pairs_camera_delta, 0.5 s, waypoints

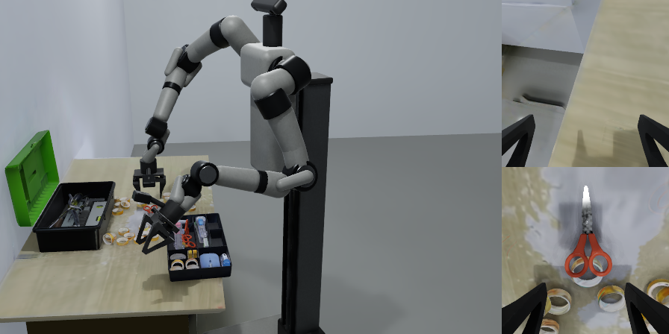R -354 101 1984, 0 94 34, -99 6 -16, 66. L -277 200 1450, -64 75 -13, -36 -15 92, 89. Base. Camera 836, 0 -94 -34

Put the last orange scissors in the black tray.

R: position x=+3 y=+15 z=+5 rotation rx=+0.0 ry=+0.2 rz=-0.4 grip=+1 | L: position x=+0 y=+0 z=+0 rotation rx=+0.1 ry=+0.1 rz=-0.1 | base forward=+0 left=+0 turn_left=+0.0
